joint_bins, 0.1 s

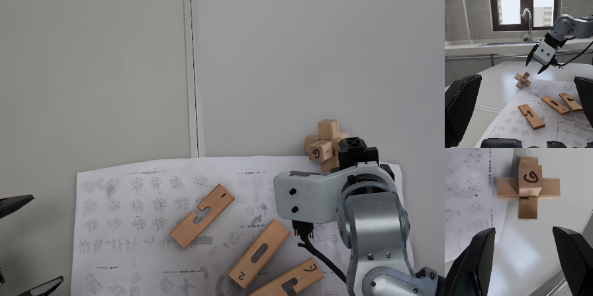R joints -55 -54 59 -30 -45 62 68, 317 -145 80, 57 -4 -82, 81 20 56, 47. L joints 13 35 23 -5 -53 -14 -84, 179 177 157, 47 -86 23, -87 -49 -6, 82. Camera 117 -12 708, 31 3 -95, 10 -99 0

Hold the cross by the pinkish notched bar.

128 130 128 131 128 127 127 141 128 128 128 128 128 128 128 255
